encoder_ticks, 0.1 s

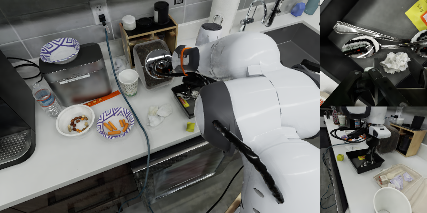R joints -34 32 -9 -99 6 132 17, 505 -442 24, 0 0 -100, 89 46 0, 51. Camera 165 112 759, 43 -41 -80, -68 -73 0
1665,2410,1950,924,2122,3544,2238,51

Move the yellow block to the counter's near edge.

1664,2401,1949,922,2120,3537,2238,52
